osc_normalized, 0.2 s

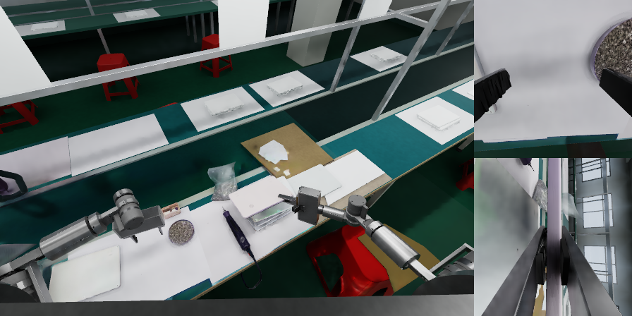R 596 -234 132, 50 82 -28, 28 15 95, 10. L 443 336 91, -1 0 -100, 33 -94 0, 96. Base. Camera 60 -2 1017, 66 -3 -75, -2 -100 2

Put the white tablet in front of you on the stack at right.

[0.144, -0.196, 0.011, -0.048, 0.056, -0.008, 1.00, 0.000, 0.000, 0.000, 0.000, 0.000, 0.000, -0.99, 0.000, 0.000, 0.000]
